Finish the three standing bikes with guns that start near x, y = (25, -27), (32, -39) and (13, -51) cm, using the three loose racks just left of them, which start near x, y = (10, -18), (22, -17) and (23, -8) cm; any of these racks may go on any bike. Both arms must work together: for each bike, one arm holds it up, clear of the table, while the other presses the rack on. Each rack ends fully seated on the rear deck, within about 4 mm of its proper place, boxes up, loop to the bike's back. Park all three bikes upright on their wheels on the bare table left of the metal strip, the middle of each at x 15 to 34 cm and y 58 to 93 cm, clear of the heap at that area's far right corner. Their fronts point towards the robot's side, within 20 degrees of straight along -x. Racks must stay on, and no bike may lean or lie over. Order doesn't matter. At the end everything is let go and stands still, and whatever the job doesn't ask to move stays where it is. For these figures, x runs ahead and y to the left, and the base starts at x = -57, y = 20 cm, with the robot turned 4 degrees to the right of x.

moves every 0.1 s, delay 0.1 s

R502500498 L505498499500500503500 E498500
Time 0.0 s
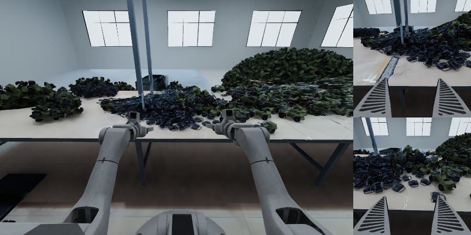C527 R563610442499542591600499501119e554591285 L448616442500546589600502499119e437591286 E500527

R504500497499499500500 L511497497501501505500
R509503492498497500500 L523494493502502510500
R512504489497497500500 L529493490502503515500
R509503492 L521495493501502510500
R509503492498498500493 L518497492501502510492
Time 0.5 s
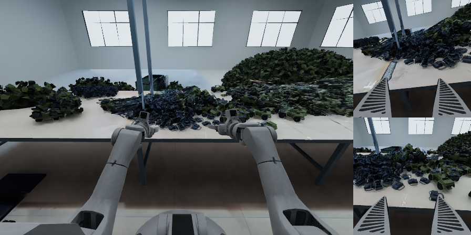C527 R567610439497545589600499504119e558592284 L458613439495543590598518496119e439591285 E500527

R511504490497496500493 L526495488501504515492
R511504491497498499500 L522498490500503511500
R512504491498498499500 L517498489500504511495
R513505489497497500500 L524497485501507515495
R511505492498498500500 L516499489500505511500
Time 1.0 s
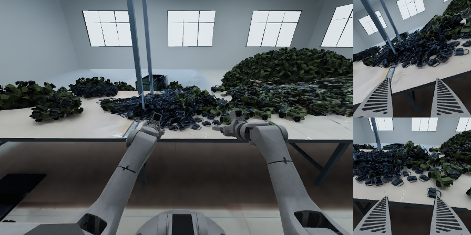C527 R572612435493548587600498509111e564593284 L471610434494540591591540489105e440591286 E500527

R511503493498498500493 L514501488500504511495
R513504490497497500493 L523497484501507515495
R518505488497497500492 L526495482502509517492
R517505488497496500500 L522495484503509517495
R517506488497497500495 L521494484504510517492
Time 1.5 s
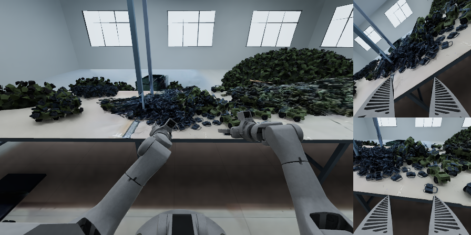C527 R579613431488551585599499514100e572592283 L483609425496537593576562479095e436590287 E500527

R518506489497497500500 L520494485504510516495
R517506488497497500495 L517494487504509516492e488495503
R519506488496497499500 L517494488505509517495e490495504
R518507488496497500495 L517496488505509517492
R519506489497497500500 L514496489505509517495
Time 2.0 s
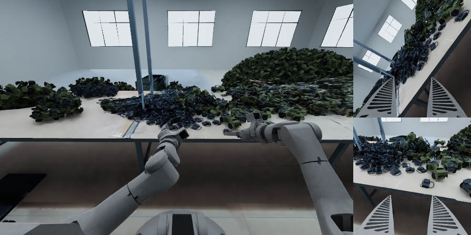C527 R587615426484556582598500520092e582591281 L495608418503529596550582473082e430587289 E500527

R519506489497497500495 L511494492506509516492
R519505489498497500500 L510494493507509516495
R519503490498498499495 L509494494507509517493e488492504
R518504489498497499500 L509494495506509517495e489492504
R517503489498497500500 L509499494506509516495
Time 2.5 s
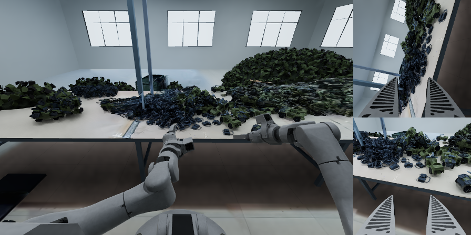C527 R596617421480559578597500525084e591588279 L501605413512521597520595477070e423582292 E500527

R519504489498497500500 L507499496507509516500
R518503489498497500500 L504498498506509517500
R519503489498497500500 L503497500506509517500
R518502489498497500500 L502495501507509517500
R518502489498497499500 L502496501507509517500
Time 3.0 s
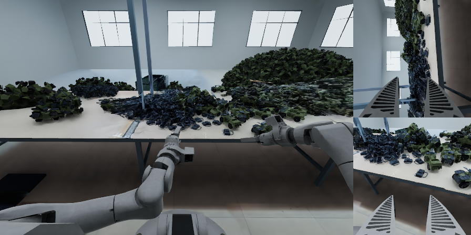C527 R604618415476562575596501530084e599585277 L505605410523515596489599488068e416576296 E500527

R518501489498497499500 L500497501506509517500e483485503
R518501489498497500500 L499497502506509516500e482484501
R518501489 L499501500505510516500
R518501489499498499500 L499501500506510517500
R516501488498497499500e516490493 L499498501506510517500
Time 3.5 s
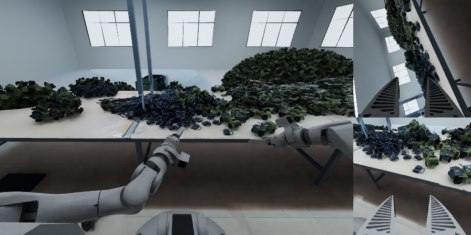C527 R613618410473564572594501534084e606581275 L507604410536512593461592502068e408567297 E500527

R517500488498496500500e517488494 L499499501505511516500
R518500487498496499500 L497498501505511516500
R517501487499497499500 L498497500505512516500
R516499487499497499500 L499497500505512516500
R516500487498497499500 L499496500505512516500
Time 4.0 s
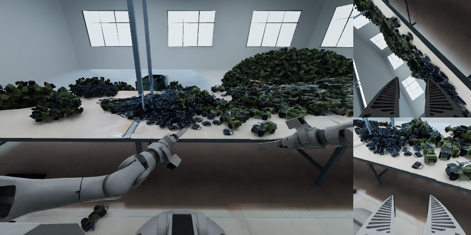C527 R621618404470566569592501539084e612577272 L507604409550517585440577520068e400555298 E500527

R517498487499497499500 L499497500504512515500
R516497487499497500500 L499496500504512515500
R515498486499496500500 L499497499504512516500
R516496487499496499500 L498498499504512516500
R515496487499497499500 L498497499504512514500
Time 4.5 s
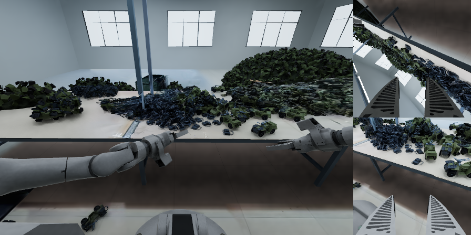C527 R629617398467568565589501545084e617572270 L508604407561526574428557539068e394544299 E500527

R513496488499497499500 L498497500503510512500
R509498490e510489493 L498497501502507510500
R508498493500498499500e510489492 L499496501503506508500
R508501492 L499496500504506506500
R506500493 L499497500503505505500
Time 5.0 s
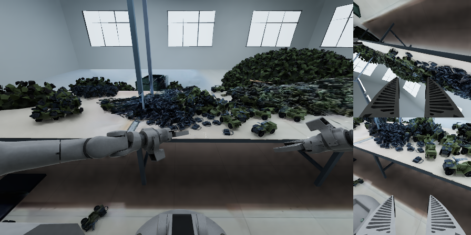C527 R633615393466569564588500548084e621568268 L508602407567532567426543552068e393536300 E500527

R504499494499498500500 L499497501502504505500
R503499495 L499497501502504505500
R504497497e507490495 L499496501503504504500
R504497496500499499500e508490493 L499496501503504504500
R505501495 L498499501502502503500
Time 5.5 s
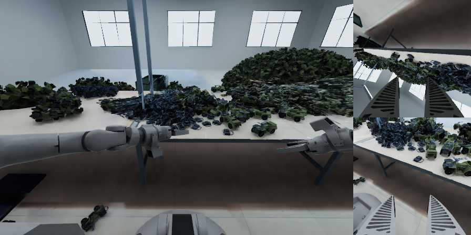C527 R635614391464570562587500550084e623566266 L509600407569534564428536559068e392534300 E500527

R502501498 L498500501
L498501500
hold
hold
hold
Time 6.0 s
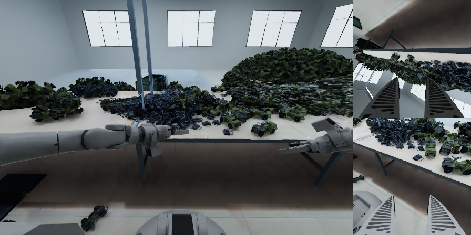C527 R636615391465570562587500550084e623564266 L508600407569535564427534560068e392533301 E500527

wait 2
B505502499
B509503498
B514505497
B518506496
B520507496
B521508496
B521508496
B521508496
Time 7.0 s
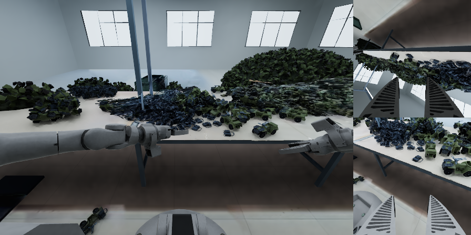C526 R635615392465570562587500549084e622564267 L508600409569535563428534560068e391533303 E500527

B521508496
B521508496
B521508496
B521508496
B521508496
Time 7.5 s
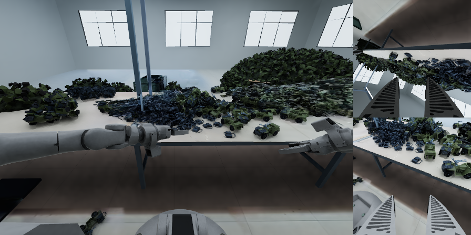C527 R635616398464570562586500550084e624566273 L507601414568535564427534559068e392534306 E500527

B521508496
B521507496
B521507496
B521507496
B521508496
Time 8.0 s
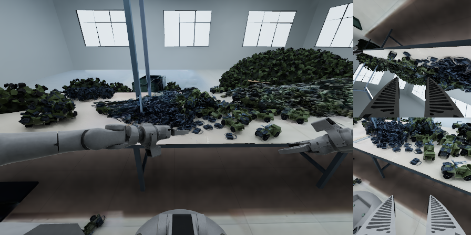C527 R635613396463570561586500551084e625563271 L507599411568535565426534558068e393532301 E500527

B521508496
B521508496
B521508496
B521508496
B521508496
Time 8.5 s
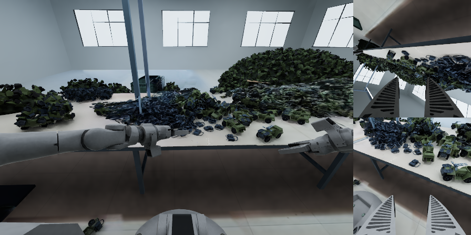C526 R633612391464570562586500550084e622562266 L506597407569535564427534559068e390530300 E500527

B521508496
B521508496
B521508496
B521508496
B521507496
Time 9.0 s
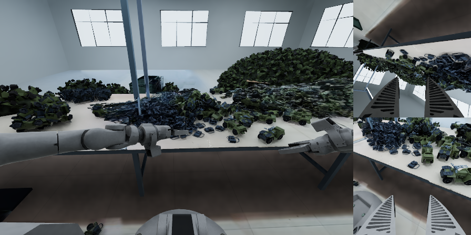C527 R634617392464570562586500551084e623567267 L507602407568535564427534559068e391535299 E500527

B521507496
B521507496
B521508496
B521508496
B521508496
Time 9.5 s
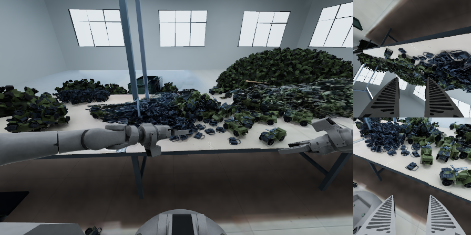C527 R636616393464570562586500550084e624565268 L508601409568535564427534559068e393534302 E500527

B521508496
B521508496
B521508496
B521508496
B521508496
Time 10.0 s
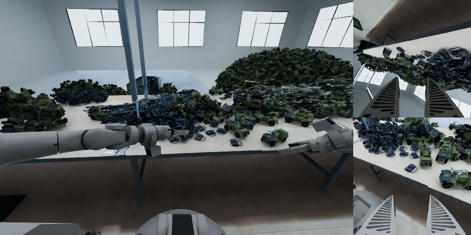C527 R636615387464570562586500550084e624565262 L508600403568535564427534559068e393533296 E500527

B521508496
B521508496
B521508495
B521508495
B521508496
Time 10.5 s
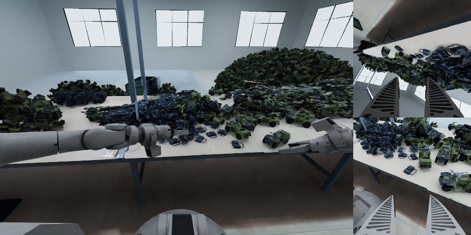C527 R638615391465570562587500550084e626564266 L511600407569535564427534560068e395533300 E500527

B521508496
B521507496
B521507496
B521507496
B521508496
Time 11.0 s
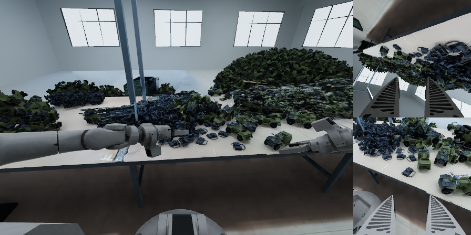C527 R634616393464570562586500551084e624566268 L507601408568535565427534559068e392534300 E500527

B521508496
B521508496
B521508496
B521508496
B521508496
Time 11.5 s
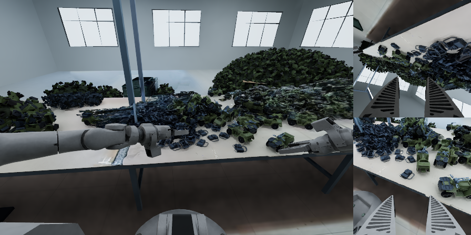C527 R637614394464570562586500551084e626564269 L509599409568535564427534559068e394532301 E500527

B521508496
B521508496
B521508496
B521508496
B521508496
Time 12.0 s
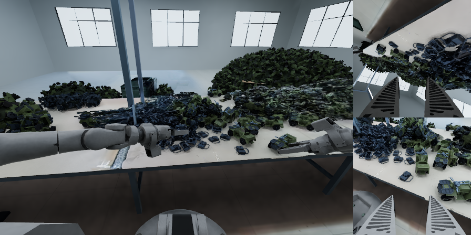C527 R635615390465570562587500550084e623565265 L508600407569535564427534560068e391533300 E500527

B521508496
B521508496
B521508496
B521508496
B521508496
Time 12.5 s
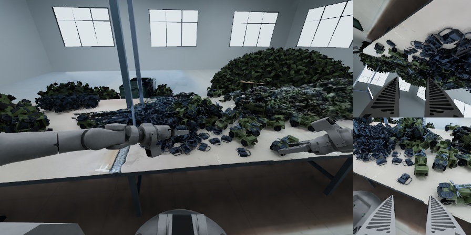C528 R636616387464570562587500550084e624566262 L508602403569535564427534559068e392534296 E500527

B521508496
B521508496
B521508496
B521508496
B521508496
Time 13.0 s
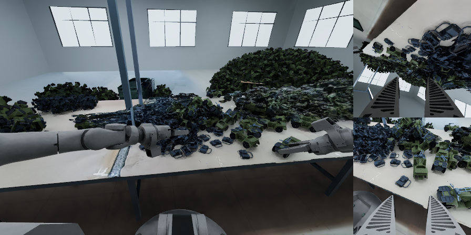C527 R634618393464570562586500550084e623567268 L506603408568535564427534559068e391536301 E500527

B521508496
B521508496
B521508496
B521508496
B521508496
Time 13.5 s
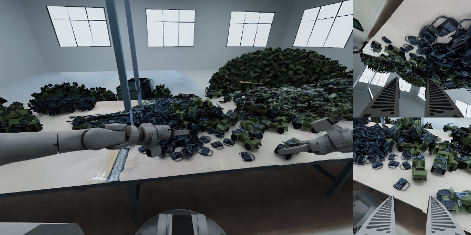C527 R636613390464570562586500551084e625563265 L509598406568535564427534559068e393531298 E500527

B521508496
B521508496
B521508496
B521508496
B521508496
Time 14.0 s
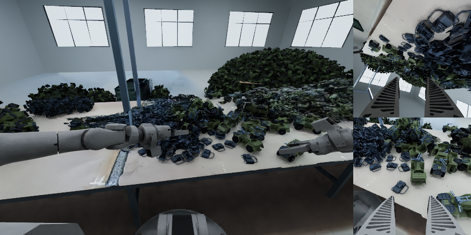C527 R633617394464570561586500551084e623567269 L505602409568535565427534559068e390535300 E500527

B521508496
B521508496
B521508496
B521508496
B521508496
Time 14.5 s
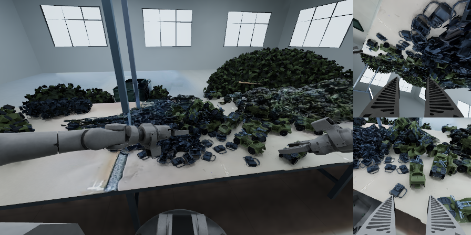C527 R638612393464570562586500550084e626561268 L510597409569535564427534559068e395530301 E500527

B521508495
B521508496
B521508496
B521508496
B520508496
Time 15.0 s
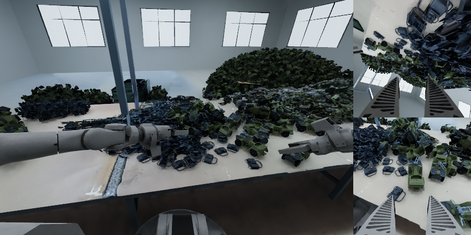C527 R634615392464570562586500551084e623565267 L506600407568535564427534559068e391533299 E500527

B520508496
B520508496
B521508496
B521508496
B521508496
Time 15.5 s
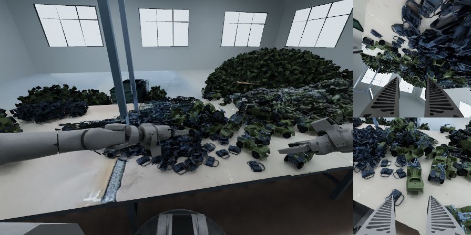C527 R632619393464570562587500550084e620568268 L504604410569535564427534560068e388537302 E500527

B521508496
B521508496
B521508496
B516506497
B511504498
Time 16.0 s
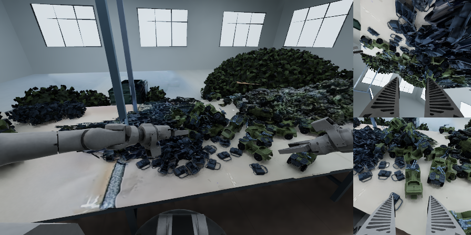C528 R635617390464570562587500550084e623567264 L507603406569535564427534559068e392535298 E500527

B507503499
hold
hold
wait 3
R499504502 L500500500501501501500
R498508505 L500500500502502502500
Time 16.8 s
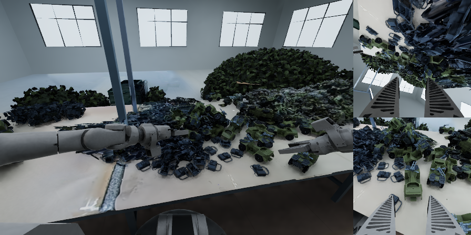C527 R634615389464570562586500550084e622565265 L506600405568535564427534560068e391532298 E500527

R496516511500499500500 L500500501503505505500
R495522516 L500500501505507507500
R494523521502499500500 L502497501506508508500
R494524522 L503496499505509509500
R493521520e490503520 L505493499505509509500
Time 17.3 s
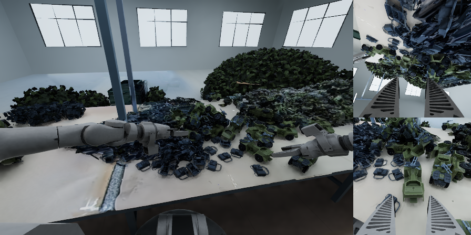C527 R631628396463570561585500552084e618568272 L507600405571538558432520570068e391530299 E500527

R493517519501499501500e491501519 L506492499504509509500
R494510516 L507491497504509509500
R494505516 L507490496504509510500
R495506510 L508489494503509510500
R497504507 L510488494503509510500
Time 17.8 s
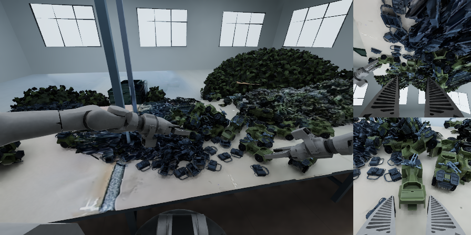C527 R628634402462569561585501553084e614569279 L510596403573547550441505581068e393523302 E500527

R499502503 L511487493503510510500
L511488492502510510500
R500502500500500499460 L510487493502509510500
R500502500500500499460 L510487493502509511500
R500501500500500499460 L511487492502509511500
